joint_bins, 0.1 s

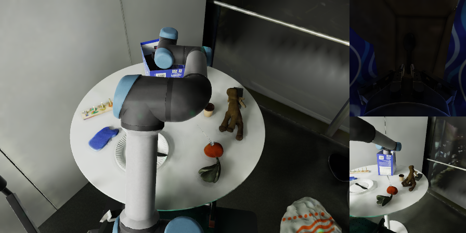R joints -176 -55 72 -103 -82 -23, 689 215 63, -8 14 -99, 44 -89 -16, 21. Camera -202 -4 870, 66 11 -75, 17 -99 0

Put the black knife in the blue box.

128 127 126 131 128 128 63
